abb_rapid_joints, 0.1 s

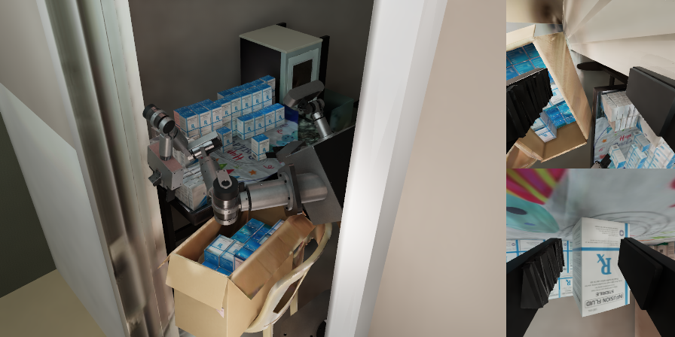R joints -44 37 53 -116 156 -54 81, 543 -262 44, 89 24 -39, -26 97 -1, 52. L joints -54 87 -111 -109 115 148 7, 309 458 299, 27 0 -96, 96 4 27, 72. Camera -823 1008 1222, 63 -53 -56, -64 -77 0
T_ROB_R: MoveAbsJ [-43.9,37.0,53.1,-115.9,155.7,-53.8,81.1], vmax, fine, tool0;
T_ROB_R: g_MoveTo 52.2;
T_ROB_L: MoveAbsJ [-53.8,86.7,-111.1,-109.1,115.2,148.4,7.1], vmax, fine, tool0;
T_ROB_L: g_MoveTo 71.8;

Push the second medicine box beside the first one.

T_ROB_R: MoveAbsJ [-39.4,52.5,50.4,-112.0,149.0,-67.1,78.3], vmax, fine, tool0;
T_ROB_R: g_MoveTo 44.4;
T_ROB_L: g_MoveTo 71.0;
